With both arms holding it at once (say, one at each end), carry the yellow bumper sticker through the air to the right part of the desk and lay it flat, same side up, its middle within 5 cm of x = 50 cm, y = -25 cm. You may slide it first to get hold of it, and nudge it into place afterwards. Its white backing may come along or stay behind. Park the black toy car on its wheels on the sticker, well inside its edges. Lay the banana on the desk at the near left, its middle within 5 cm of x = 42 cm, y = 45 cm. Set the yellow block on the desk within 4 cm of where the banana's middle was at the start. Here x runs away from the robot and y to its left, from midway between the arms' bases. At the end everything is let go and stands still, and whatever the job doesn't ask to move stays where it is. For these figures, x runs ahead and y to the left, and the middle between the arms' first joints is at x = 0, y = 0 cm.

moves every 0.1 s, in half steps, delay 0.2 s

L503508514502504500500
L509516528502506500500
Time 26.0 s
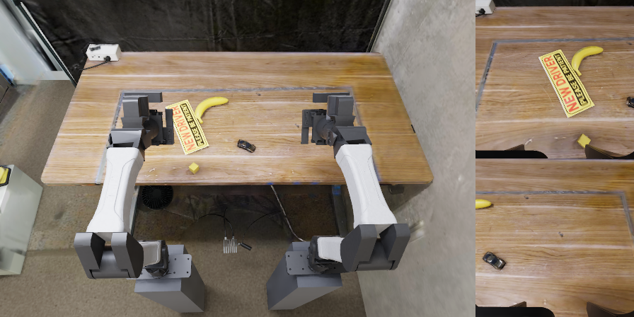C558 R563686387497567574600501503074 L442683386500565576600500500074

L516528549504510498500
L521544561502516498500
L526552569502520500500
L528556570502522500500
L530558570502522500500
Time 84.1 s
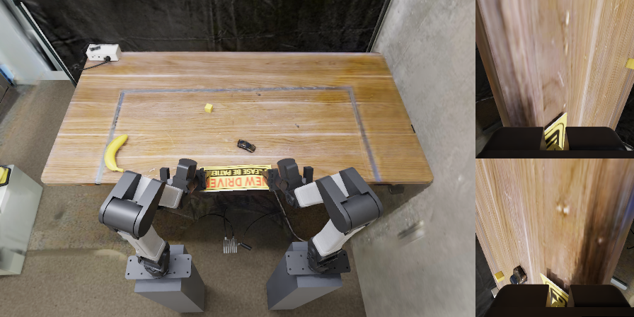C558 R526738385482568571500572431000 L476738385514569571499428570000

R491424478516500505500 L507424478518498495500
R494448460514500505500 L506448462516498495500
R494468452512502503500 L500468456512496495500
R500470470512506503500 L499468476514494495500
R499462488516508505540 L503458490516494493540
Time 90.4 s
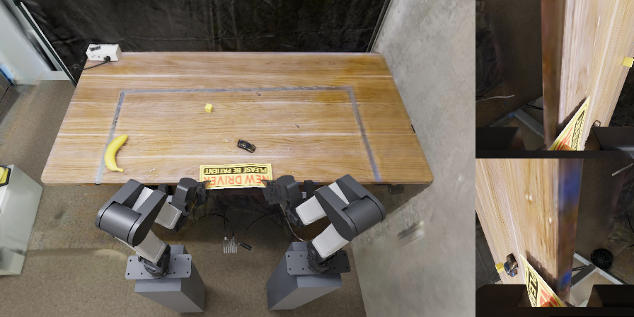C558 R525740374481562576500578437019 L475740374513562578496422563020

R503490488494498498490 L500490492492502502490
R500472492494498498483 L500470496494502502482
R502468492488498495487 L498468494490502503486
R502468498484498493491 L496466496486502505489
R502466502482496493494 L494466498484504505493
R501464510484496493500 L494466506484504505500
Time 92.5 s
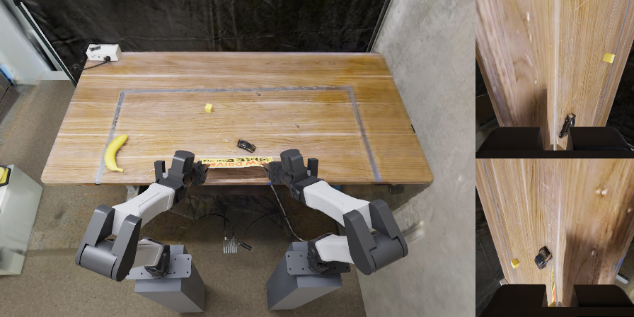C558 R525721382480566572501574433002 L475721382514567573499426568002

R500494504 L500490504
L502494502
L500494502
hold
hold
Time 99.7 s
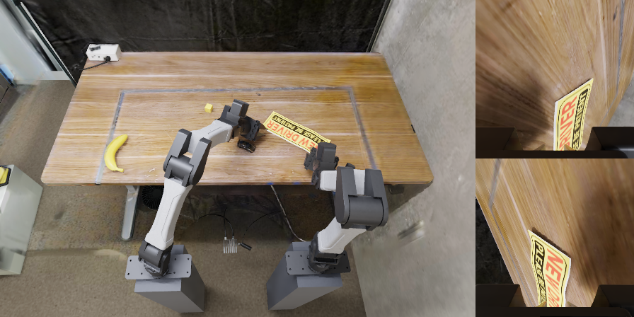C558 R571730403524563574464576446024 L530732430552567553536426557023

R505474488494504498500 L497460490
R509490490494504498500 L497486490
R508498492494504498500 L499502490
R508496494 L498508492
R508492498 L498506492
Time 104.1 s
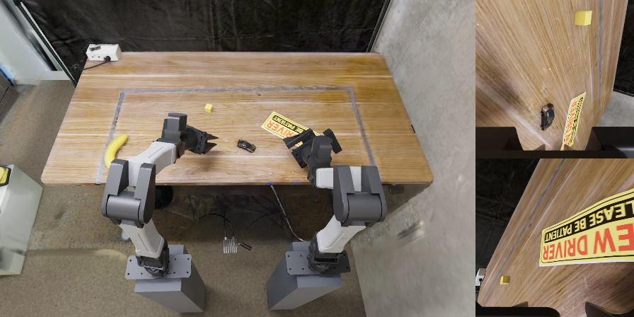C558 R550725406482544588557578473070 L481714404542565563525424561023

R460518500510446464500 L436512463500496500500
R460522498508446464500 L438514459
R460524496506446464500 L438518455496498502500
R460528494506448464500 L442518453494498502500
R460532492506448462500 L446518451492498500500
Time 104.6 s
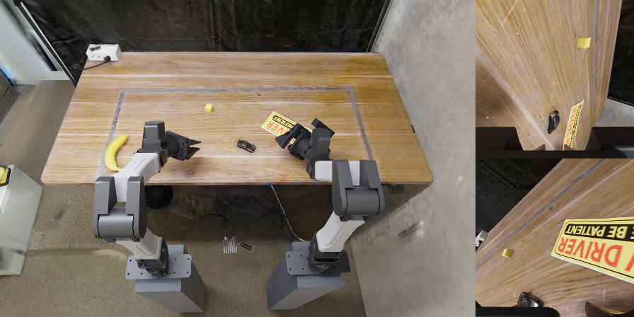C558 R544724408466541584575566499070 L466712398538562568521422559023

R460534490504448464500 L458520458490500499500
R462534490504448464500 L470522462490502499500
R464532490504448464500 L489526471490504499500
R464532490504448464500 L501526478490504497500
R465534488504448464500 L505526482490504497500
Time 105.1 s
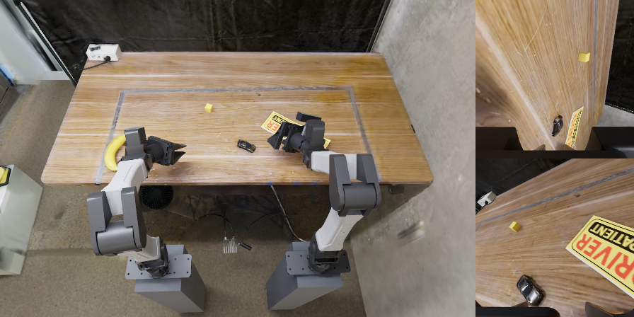C558 R538725410451544575584548526070 L454711393535562570520422559023

R465536488504448464500 L505524486490502497500
R465538486504448464500 L503524488490502497500
R465538488504448464500 L503524488492500498500
R463538488504448464500 L503522490492500498500
R463538488504450464500 L500520494494500500500
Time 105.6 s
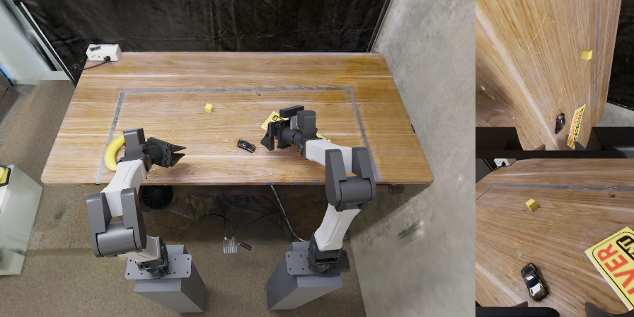C558 R531725411442551563581528552070 L455712391536563569521422560023

R463538488504450466500 L500510500
R467538488502452468500 L500506502
R477536487499462474500 L500504502
R483536487499468478500
R485534485499472482500
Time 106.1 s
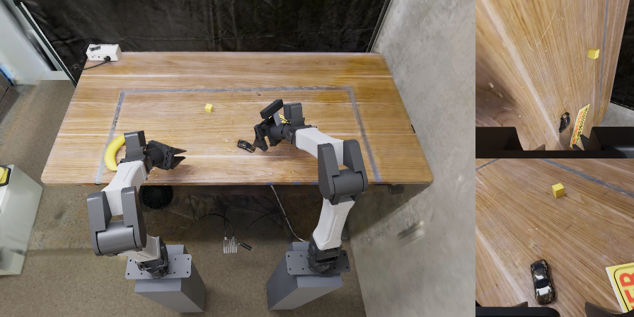C558 R524726413437560549567510574070 L455714390537564567520424562023

R483534489499474482500
R482530493499476484500
R482528495499478484500
R484528497501478484500
R490528495499484486500
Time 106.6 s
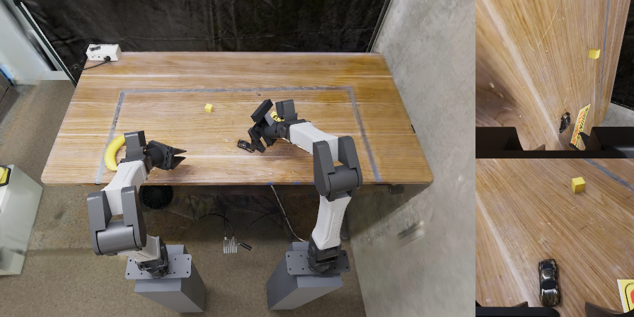C558 R520728412436565541556503583070 L455714390537565567520424562023

R496530496499488490500
R500528494496494492500
R502526498496496494500
R502526498496496494500
R500524500496496494500
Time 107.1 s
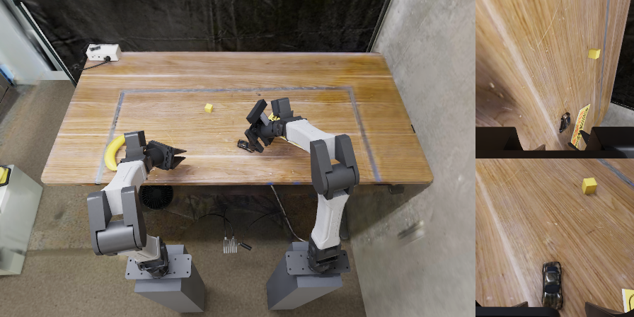C558 R519728412436567537550499587070 L455714390537565567520424562023

R500522498
R500512498
hold
hold
hold
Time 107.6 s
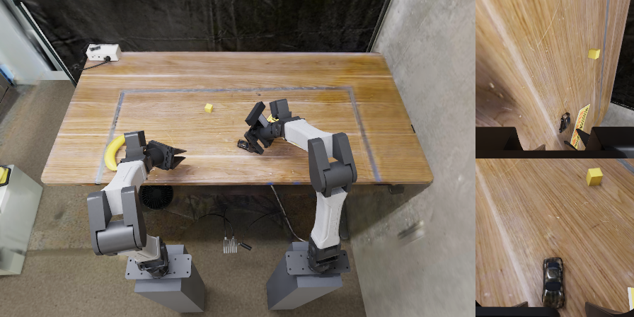C558 R519731411437570535548500588070 L455714390537565567520424562023

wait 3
R486506505
R471512511500498502500
R457522516
R451530520502496502500
R465532516
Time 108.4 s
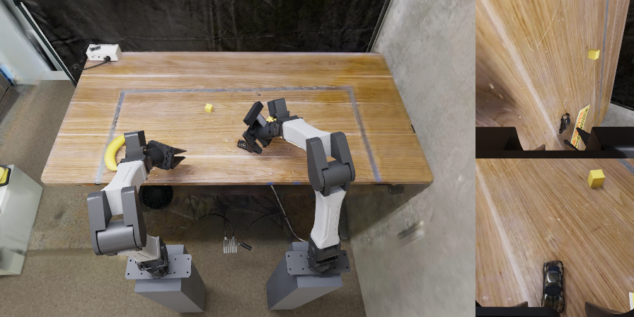C558 R517732412437570534547499588070 L455714390536565567520424562023

R483532515
R497526514504504502500
R499524510504506504500
R502520506
R504516500
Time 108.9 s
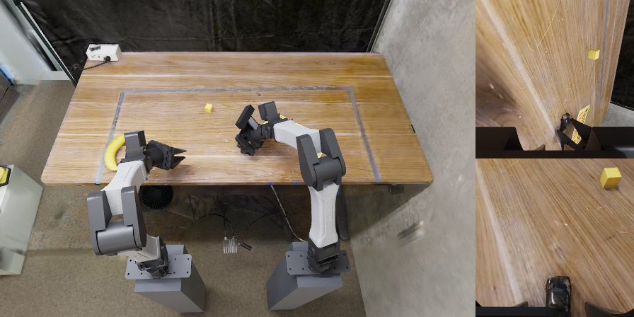C558 R511738414436570532544499590070 L455714390536565567520424562023

R506514498
R504514496
R506514494496504500460
R506514492496504500460
R506514492496502500460
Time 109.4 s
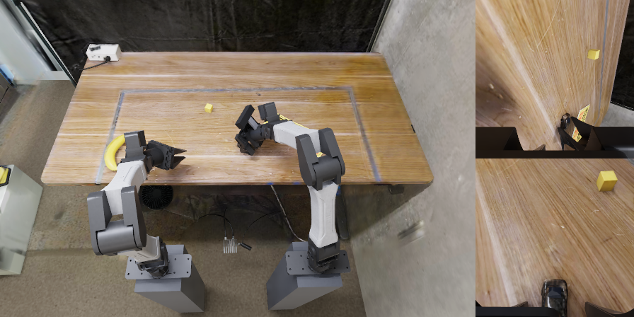C558 R510739415436569534545497589064 L455714390536565567520424562023

R504510494496502500463
R502508494496500500470
R502508494496500500471
R502508494496500498471
R504496494
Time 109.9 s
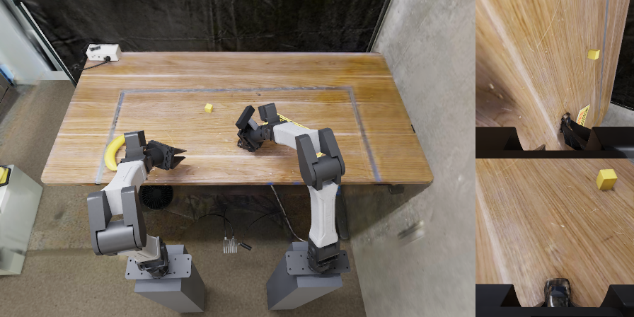C558 R510739415436569534545498589030 L455714390536565567520424562023

R504482492
R506464492
R509444490
R509434490
R508424494
R504424504506500502490
R499426514512500505490
R497430520516500505490
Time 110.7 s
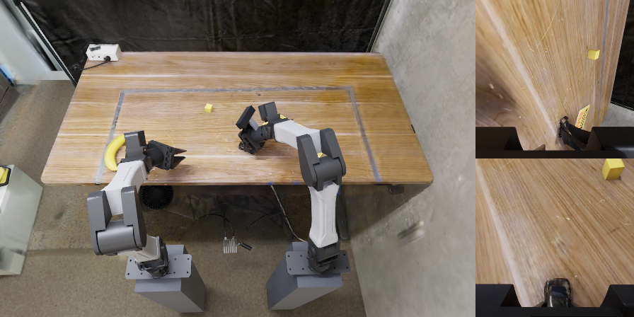C558 R512739411438573529546503589030 L455714390536565567520424562023

R495432524516500505490
R495434522516500505490
R495434522516500507490
R493438524516498507490
R495454522512498505490
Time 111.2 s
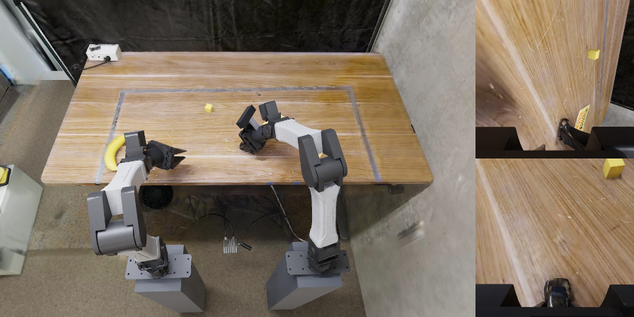C558 R512736411438573529546504589030 L455714390536565567520424562023

R495478512506498502490
R498504498
R501516490
R501514490
R501514490
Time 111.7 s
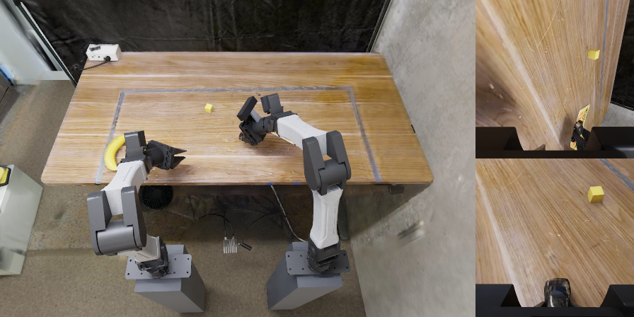C558 R512728415436569535546498589030 L455714390536565567520424562023

R499514490
R500514492
R500512492
R500510496
R500508498
R498506500
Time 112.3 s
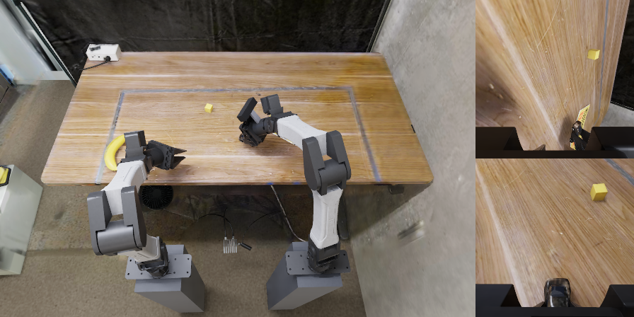C558 R512729414436569534546499589029 L455714390536565567520424562023

R500506500
R500506500
R498506500
R500506500
R500506500
R500504500
R512504509
R525504519500504500490
R544500534
R560494547502508500490
R565486555504508500490
R563480559506506500490
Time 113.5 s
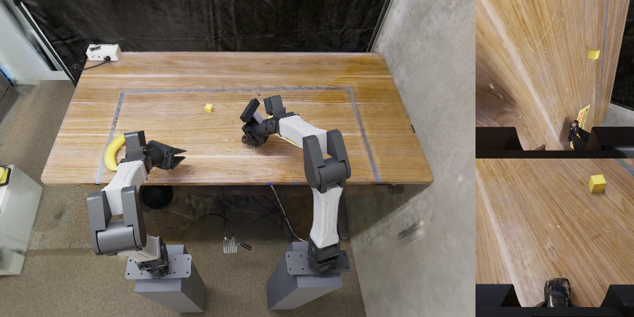C558 R516732415437570533547501588029 L455714390536565567520424562023

R559480557504504500490
R557482553504504500490
R558484549
R560486547502504500490
R560486549502504500490
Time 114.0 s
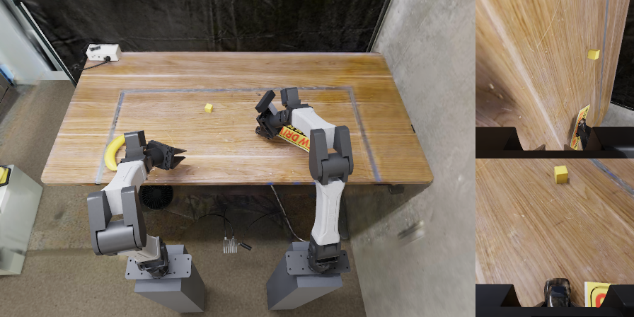C558 R529731426439570538552500585029 L455714390536565567520424562023

R562486549502504500490
R562486547502504500490
R562486547502504500490
R558490543502504500490
R550492539500504500490
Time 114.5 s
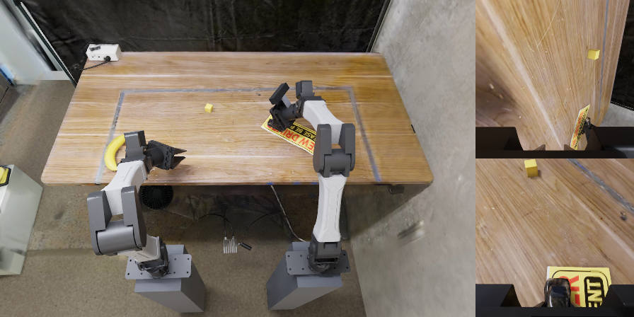C558 R542731436441570541556499583029 L455714390536565567520424562023

R537494526
R521504515
R510510507
R504514506
R502514508
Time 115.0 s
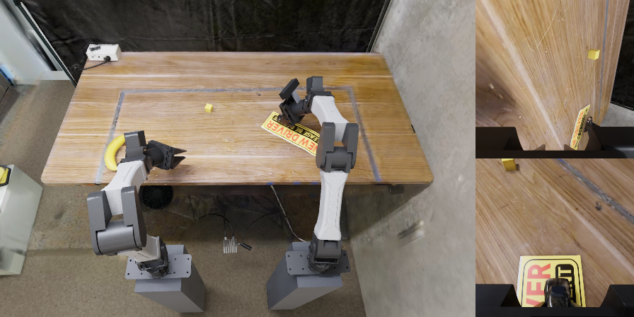C558 R551733441442570542559500581029 L455714390536565567520424562023

R504514508
R503512510
R503510510
R503512510
R503514510
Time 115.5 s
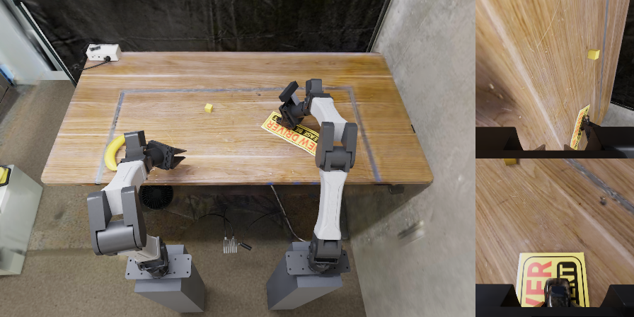C558 R550736441442571541558501582029 L455714390536565567520424562023

R504512508
R504508508
R504502508
R504500508504502500523
R504500508504502500523
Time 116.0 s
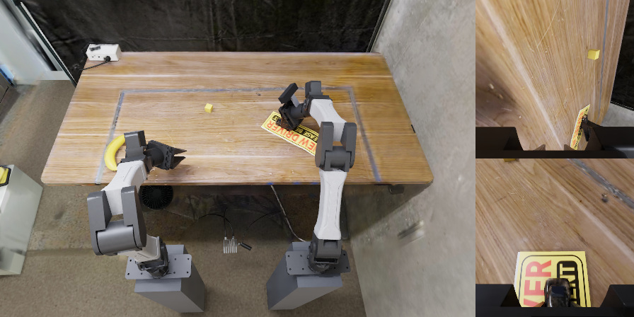C558 R550738441442570541558501582029 L455714390536565567520424562023

R504500506504502500522
R504500504
R504498502
R502496502
hold
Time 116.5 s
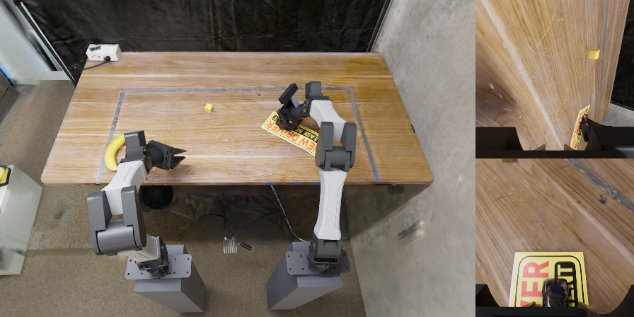C558 R551738442442570542558499582052 L455714390536565567520424562023

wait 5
R502470496
R504440494
R510406491
R518370491
R529370487506500498500
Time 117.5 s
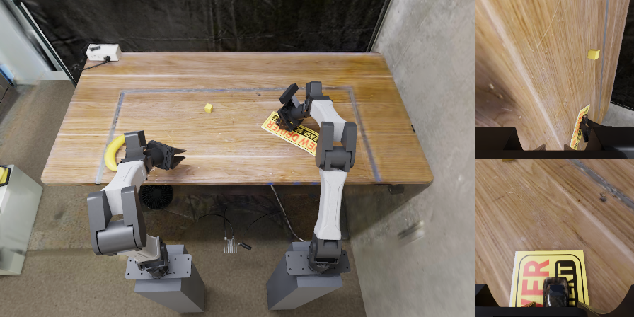C558 R551738441442570541558501581052 L455714390536565567520424562023

R533382478506498498500
R536412468
R534436466
R526456469
R517462475504494500500
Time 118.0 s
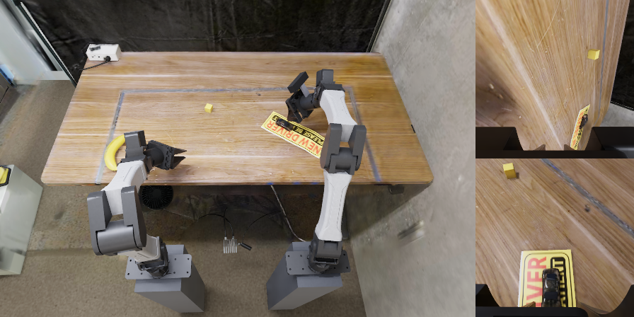C558 R557722439443570543560500580052 L455714390536565567520424562023

R507462482506494500500
R499464488506494500500
R496466492506494500500
R496468494506494500500
R496468494506496500500
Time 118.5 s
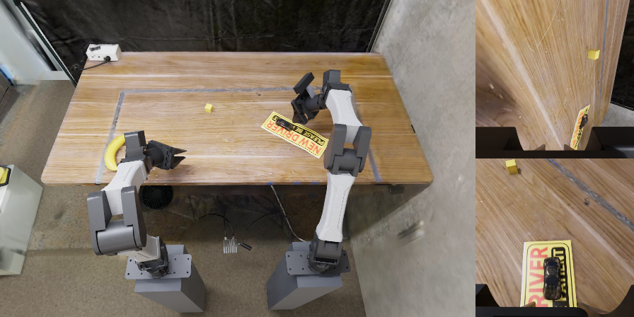C558 R561721437443571541560501580052 L455714390536565567520424562023

R496468494506496500500
R496470496506496500500
R498478496
R498492498
hold
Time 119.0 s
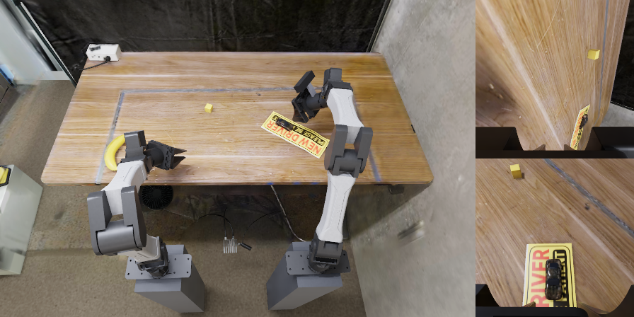C558 R560717436442570542558499581052 L455714390536565567520424562023

R502506500
R502506500
R502506502
R502504502
R502504502
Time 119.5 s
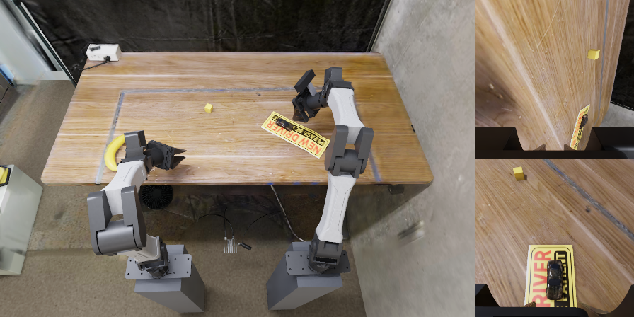C558 R560717436442569542558499582052 L455714390536565567520424562023

R502504502
R500504502
R500504502
R500504502
R500504502
R500504502
R500504502
R500504502
R500504502
R500504502
R500504502
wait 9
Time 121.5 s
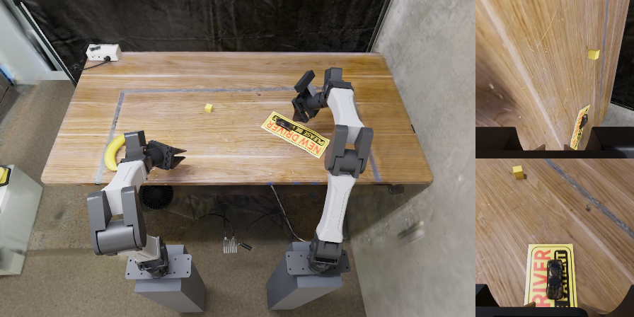C558 R560717436442570542558500582052 L455714390536565567520424562023

hold
hold
hold
hold
hold
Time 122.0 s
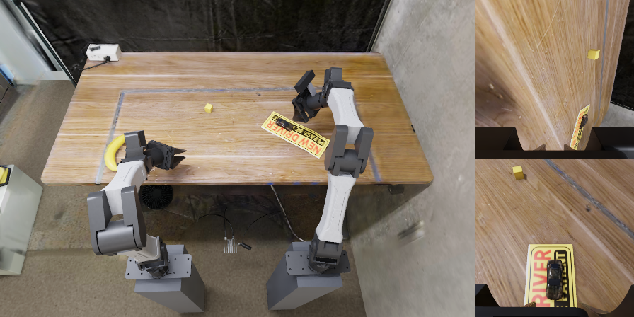C558 R560717436442570542558500582052 L455714390536565567520424562023

done
